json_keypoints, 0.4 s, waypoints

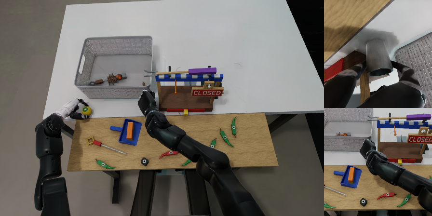R 593 50 36, 51 -29 -81, 66 73 15, 36, tips 2 87 168, 2 141 186, -10 96 122, -27 101 119, -48 106 117. L 581 349 22, 10 -49 -86, 98 20 0, 49, tips -5 94 166, -4 158 173, 7 109 114, 24 112 115, 42 111 114. Camera 146 -12 862, 45 2 -89, -4 -100 -4
{"right": {"points": [532.1, 84.9, 133.4, 574.9, 29.8, 31.9, 611.7, 70.6, 40.5], "thumb": [2.4, 86.9, 167.8], "index": [1.7, 140.8, 186.0], "middle": [-10.4, 95.9, 121.6], "ring": [-27.3, 101.2, 119.4], "little": [-47.9, 105.7, 117.2]}, "left": {"points": [568.9, 408.8, 125.3, 614.2, 356.3, 21.6, 547.0, 342.7, 21.8], "thumb": [-5.0, 93.5, 166.0], "index": [-3.6, 158.1, 173.3], "middle": [6.6, 109.4, 114.1], "ring": [24.3, 112.2, 115.2], "little": [42.3, 110.8, 113.8]}}

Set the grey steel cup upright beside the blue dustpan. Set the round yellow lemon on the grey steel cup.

{"right": {"points": [531.1, 85.6, 133.3, 586.5, 43.6, 35.1, 599.6, 58.3, 38.2]}, "left": {"points": [570.2, 408.3, 125.4, 590.8, 351.5, 21.3, 571.1, 347.6, 21.4], "thumb": [-4.9, 95.1, 165.8], "index": [-3.5, 156.4, 173.2]}}
